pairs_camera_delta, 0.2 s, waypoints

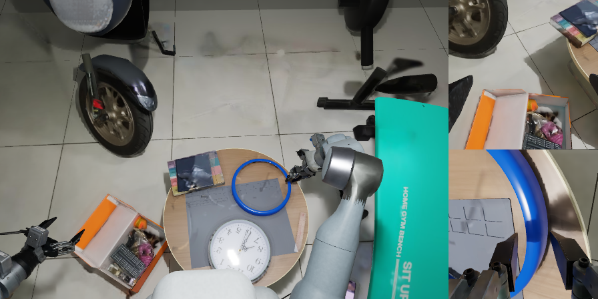R 271 128 1248, -37 46 81, 92 5 39, 32. L -476 229 944, 30 -42 85, 93 32 -17, 101. Camera 1213, 0 -44 -90

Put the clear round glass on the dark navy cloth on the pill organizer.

R: position x=-1 y=+1 z=-1 rotation rx=+0.0 ry=-0.1 rz=+0.2 grip=+1
